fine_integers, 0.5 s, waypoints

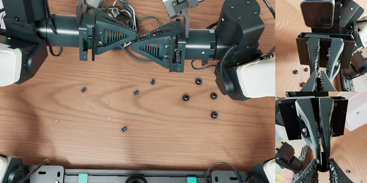R 251 3 187, 3 100 -4, 81 -5 -58, 14. L 263 18 205, 3 -99 -12, -80 -10 59, 6. Camera -8 -9 685, 32 2 -95, 3 -100 -1
25050,308,18743,-14927,-7331,-7516,1412,26253,1846,20473,15697,-7699,7171,582

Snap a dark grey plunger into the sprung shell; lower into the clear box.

24923,230,18589,-15000,-7334,-7457,3046,26496,1899,20603,15723,-7688,7240,0
